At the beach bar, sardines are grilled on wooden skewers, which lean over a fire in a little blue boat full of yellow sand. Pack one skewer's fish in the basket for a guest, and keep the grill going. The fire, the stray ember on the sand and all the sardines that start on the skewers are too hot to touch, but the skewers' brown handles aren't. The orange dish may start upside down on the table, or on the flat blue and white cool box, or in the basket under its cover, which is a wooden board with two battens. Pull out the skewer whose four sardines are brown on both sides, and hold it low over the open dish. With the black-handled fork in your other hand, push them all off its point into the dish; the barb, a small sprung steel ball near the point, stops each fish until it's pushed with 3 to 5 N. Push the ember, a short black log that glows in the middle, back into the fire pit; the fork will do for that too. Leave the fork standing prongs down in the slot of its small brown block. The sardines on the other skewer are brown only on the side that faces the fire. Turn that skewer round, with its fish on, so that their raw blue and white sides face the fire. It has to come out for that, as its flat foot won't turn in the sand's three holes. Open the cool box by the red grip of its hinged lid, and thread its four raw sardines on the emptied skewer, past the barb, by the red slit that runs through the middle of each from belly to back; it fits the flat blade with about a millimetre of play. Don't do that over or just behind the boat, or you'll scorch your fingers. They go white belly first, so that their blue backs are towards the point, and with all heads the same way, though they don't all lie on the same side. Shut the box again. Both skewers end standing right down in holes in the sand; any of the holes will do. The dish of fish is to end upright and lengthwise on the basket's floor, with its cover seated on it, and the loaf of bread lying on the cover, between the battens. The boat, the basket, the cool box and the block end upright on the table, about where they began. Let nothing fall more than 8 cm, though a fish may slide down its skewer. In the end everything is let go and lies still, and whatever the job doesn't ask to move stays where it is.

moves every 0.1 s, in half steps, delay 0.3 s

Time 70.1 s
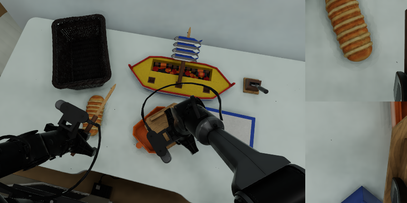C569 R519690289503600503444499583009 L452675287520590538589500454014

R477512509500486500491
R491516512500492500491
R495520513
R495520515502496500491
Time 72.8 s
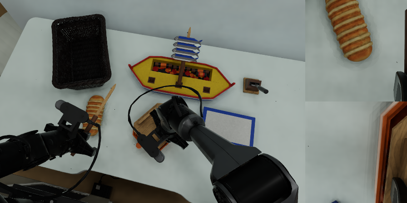C569 R512697292503600504432499573009 L452675287520590538589500454014

R501516487
R501518487
R501514487
R501508487
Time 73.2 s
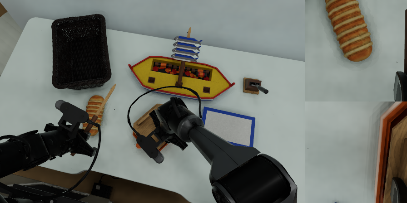C569 R512698292503600504432498573009 L452675287520590538589500454014

R501506487
R501506487
R502504489
R502504489
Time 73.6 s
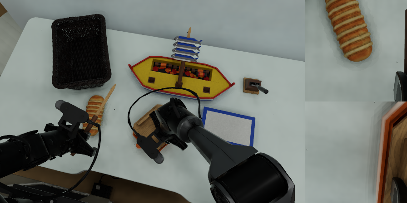C569 R512699292503600505432499573009 L452675287520590538589500454014

R500504490
R500504492
R501502494
R501502494
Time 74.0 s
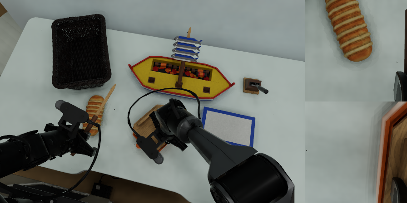C569 R511699292503600505432498573009 L452675287520590538589500454014

R501502494
R501502494
R501502496
R501502496
R501502496
R501502496
R501502496
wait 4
R503496495
R503490493
R503490493
R500488502
R502492508
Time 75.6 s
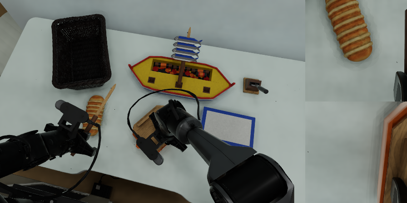C569 R512699290504600504432500573009 L452675287520590538589500454014

R500494510
R500498510
R501500512
R501500512
R500500510
R501500512
R501500512
R501498512
R500500510
R500500510
R500498508
R497500507
R498500509
R497500507
R497498507
R499498504
hold
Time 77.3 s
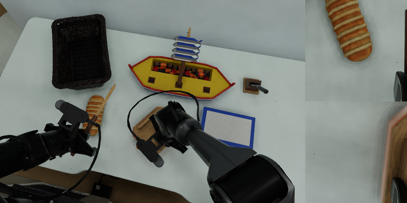C569 R512699289504600504431500573009 L452675287520590538589500454014

hold
R500500502502502500514
R500498502502502500514
R500498502502502500511
R498494502
R498494502
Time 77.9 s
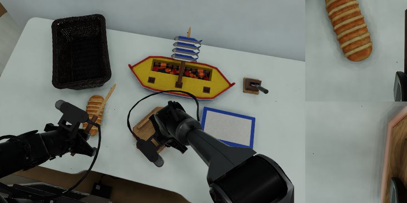C569 R512700289504600503431500572021 L452675287520590538589500454014

R498494502
R498478498
R497460497500498502500
R497446497
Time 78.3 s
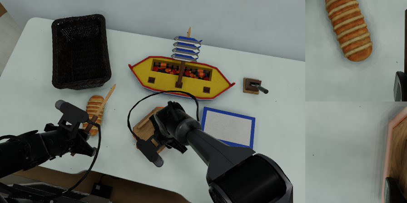C569 R512700289504600503432500573022 L452675287520590538589500454014

R498440490
R503456485501502504509
R506470482507510511509
R511480477515518519505
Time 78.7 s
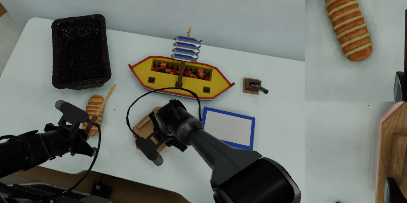C569 R511694290503600506432498573022 L452675287520590538589500454014

R518486480520526526500
R523484484525532527500
R526484486527536527500
R532488487527538527500
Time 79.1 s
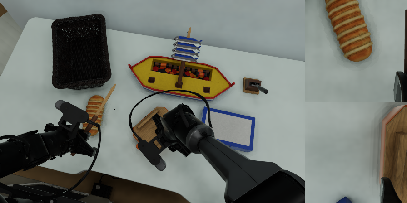C569 R514690286495599513439487578031 L452675287520590538589500454014

R536490488526538525500
R543496492528540522500
R548498493527540520500
R554504496527542519500
